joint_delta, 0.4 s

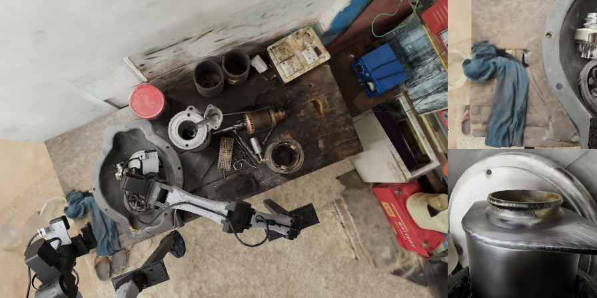R joints 52 141 138 -64 14 64, 376 116 120, 42 16 -90, -20 -95 -26, 52. L joints 11 75 99 -85 5 10, 268 347 323, 48 0 -88, -1 -100 -1, 93. Camera 292 -147 1404, 5 -1 -100, -35 -94 0

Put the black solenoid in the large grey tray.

R502499521527514500516 L500500500500500500501
